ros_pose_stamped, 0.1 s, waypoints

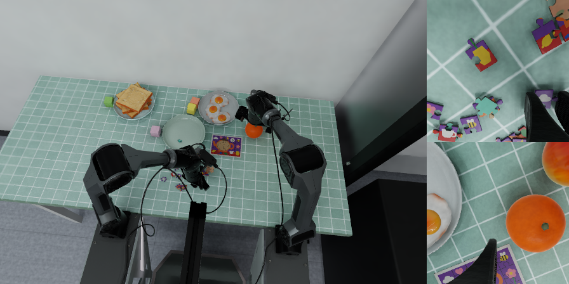R 404 -168 101, 23 -10 -97, -40 -92 0, 99. L 173 49 14, 0 0 -100, -61 -79 0, 20. Camera -153 -37 979, 46 3 -89, 9 -100 2
right_pose: {position: {x: 0.4036, y: -0.1677, z: 0.1009}, orientation: {x: 0.971, y: -0.201, z: 0.124, w: 0.026}}
right_gripper: {position: 0.0989}
left_pose: {position: {x: 0.1726, y: 0.0489, z: 0.0140}, orientation: {x: -0.946, y: 0.324, z: -0.001, w: 0.001}}
left_gripper: {position: 0.0196}

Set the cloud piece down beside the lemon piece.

right_pose: {position: {x: 0.4034, y: -0.1686, z: 0.1010}, orientation: {x: 0.971, y: -0.206, z: 0.121, w: 0.025}}
right_gripper: {position: 0.0998}
left_pose: {position: {x: 0.1725, y: 0.0486, z: 0.0137}, orientation: {x: -0.946, y: 0.324, z: -0.003, w: -0.002}}
left_gripper: {position: 0.0264}
